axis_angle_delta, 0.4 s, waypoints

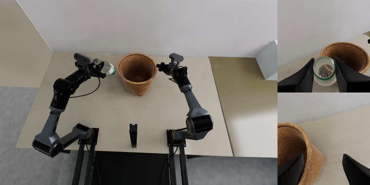R 386 -198 294, 69 16 -70, -11 -94 -32, 66. L 274 175 462, 86 -40 -32, -42 -91 1, 33. Camera -197 -28 1050, 47 0 -89, 3 -100 2

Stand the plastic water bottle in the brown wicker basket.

right position: 0.0 0.0 0.0; gripper: 6.5
left position: 7.1 -10.9 -2.2; rotation: 0.17 0.24 -0.96 9.7; gripper: 2.6
